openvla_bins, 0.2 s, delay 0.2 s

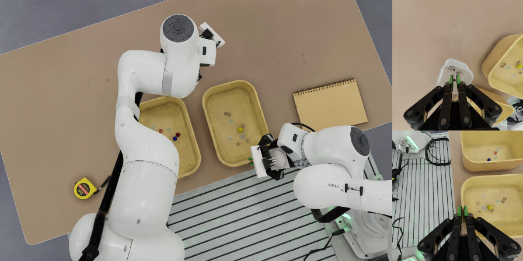R 168 86 1184, -58 18 79, -28 -96 1, 5. L -36 -177 1222, 1 13 99, 67 73 -11, 7. Camera 1251, 0 -13 -99

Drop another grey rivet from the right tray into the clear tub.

128 128 128 128 128 128 0 130 129 121 129 128 123 68
